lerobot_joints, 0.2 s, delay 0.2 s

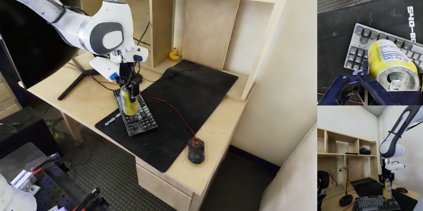R joints -17 4 15 -135 -2 140 13, 503 -16 169, -1 0 -100, 26 97 0, 65. Camera 88 -469 629, 62 45 -64, 58 -81 0
{"j1.pos": -16.8, "j2.pos": 4.4, "j3.pos": 14.9, "j4.pos": -135.4, "j5.pos": -2.1, "j6.pos": 139.8, "j7.pos": 13.0, "grip.pos": 73}

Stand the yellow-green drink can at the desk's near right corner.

{"j1.pos": -24.4, "j2.pos": 2.8, "j3.pos": 7.4, "j4.pos": -136.8, "j5.pos": -1.1, "j6.pos": 140.0, "j7.pos": 3.8, "grip.pos": 73}
